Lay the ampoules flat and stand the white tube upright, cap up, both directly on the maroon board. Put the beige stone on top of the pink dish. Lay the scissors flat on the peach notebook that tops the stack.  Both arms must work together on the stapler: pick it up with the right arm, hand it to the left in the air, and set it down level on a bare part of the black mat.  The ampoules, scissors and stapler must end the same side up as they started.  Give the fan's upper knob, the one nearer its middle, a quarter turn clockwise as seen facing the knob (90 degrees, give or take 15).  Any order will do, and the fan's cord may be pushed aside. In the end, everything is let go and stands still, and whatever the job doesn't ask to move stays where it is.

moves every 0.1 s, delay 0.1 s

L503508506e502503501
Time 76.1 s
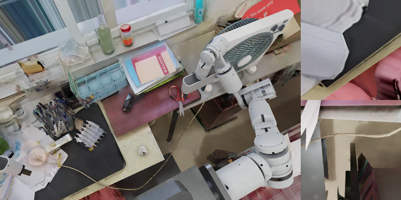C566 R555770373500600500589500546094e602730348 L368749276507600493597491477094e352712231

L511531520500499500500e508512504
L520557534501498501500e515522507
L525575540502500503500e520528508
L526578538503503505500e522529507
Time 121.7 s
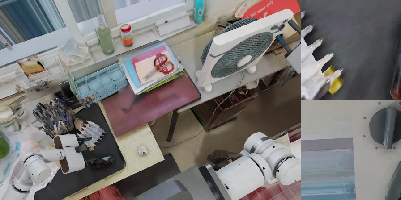C566 R642702419455500589495600498085e670716281 L434784307550582530541508409093e367740224

hold
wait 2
L500501501500499500500e502502499
L501504506501496501500e509508500
L501507513502493503500e518514501
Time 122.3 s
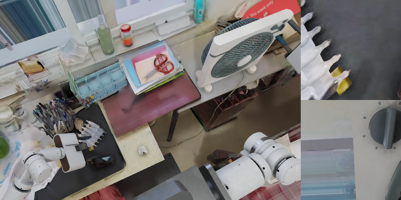C566 R642702419455500589495600498085e670716281 L433785308548582531543509410093e369741225

L501508518502490503500e527519503
L499507521502486503500e533521502
L498507521502483503500e537522501
L495505520502482503500e539521500
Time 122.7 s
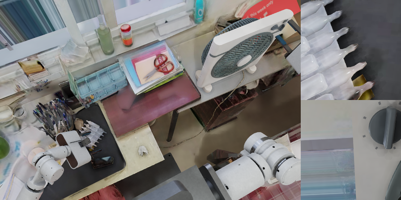C566 R642702419455500589495600498085e670716281 L433788316537583541558514420093e381749225

L492503517502481502500e540518499
L492502513501481501500e539516498
L491502509501483501500e534512498
L493501505501487501500e526508498
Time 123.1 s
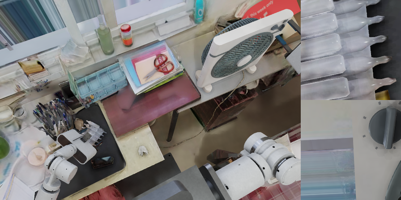C566 R642702419455500589495600498085e670716281 L430789323522583552578517439093e396756224

L496501502500492500500e515505499
Le505501500
hold
hold
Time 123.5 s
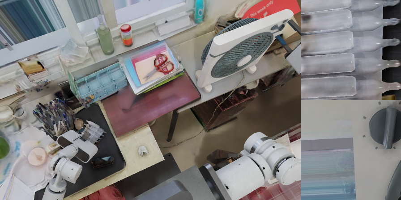C566 R642702419455500589495600498085e670716281 L428789324517582554583518447093e402758224

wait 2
L500506500
L501512501
L501514501
L501514501
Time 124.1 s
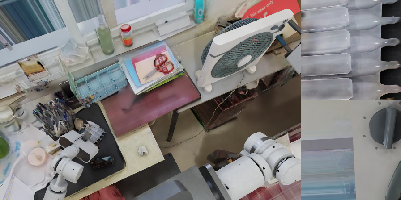C566 R642702419455500589495600498085e670716281 L429792325517582554583517448093e403759223

L501513502
L501510501
L498509502e494499498
L496511504e492499499
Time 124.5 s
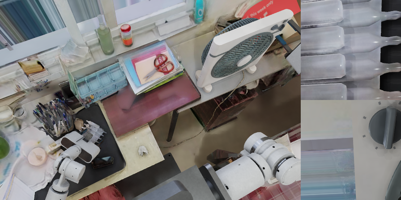C566 R642702419455500589495600498085e670716281 L429797325517582554584517448093e403759221

L494507505
L494503504
L496503502498500496500
L499504501495500492500
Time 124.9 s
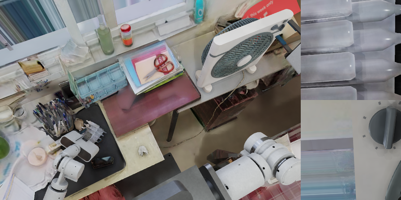C566 R642702419455500589495600498085e670716281 L427800327518583553584516448093e401758222

L500504501494500490500
L501504500494500490500
L500502500497500494492
L499500501500500499492
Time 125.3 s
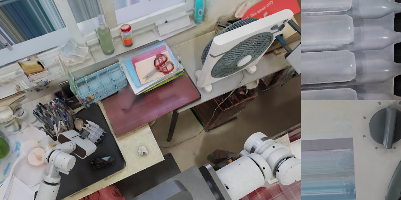C566 R642702419455500589495600498085e670716281 L427802327528584547585501447092e398756225

L500500500500500500484
L500500500500500500492
L500500500500500500492
L503495501500500500492
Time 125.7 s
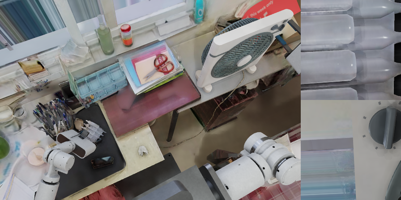C566 R642702419455500589495600498085e670716281 L427802327529584546585500447091e397756225

L506490501
L507488501
L507488501
L507488501
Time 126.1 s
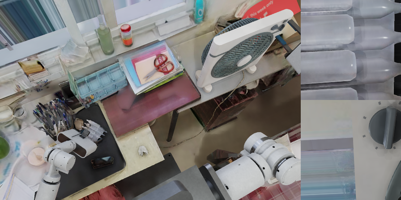C566 R642702419455500589495600498085e670716281 L429799327529584546585500447091e398755227

L508488502
L508488502
L504493501
Le495498501
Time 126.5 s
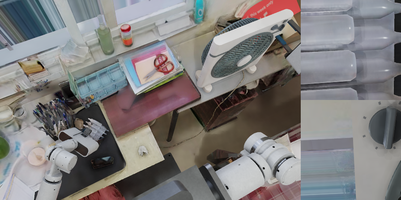C566 R642702419455500589495600498085e670716281 L432794327529584546585500447091e399755229

Le495498500
hold
hold
hold
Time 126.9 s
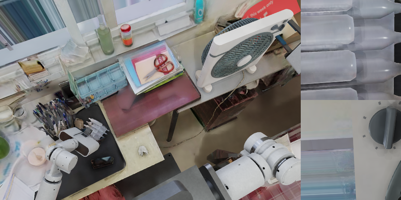C566 R642702419455500589495600498085e670716281 L432794327529584546585500447091e399754230

L503500502500502500490e500498503
L513501508500505500490e501494511
L526502516500509499490e502489520
L537501522500513498490e504483529
L541500524500514499490e506478534
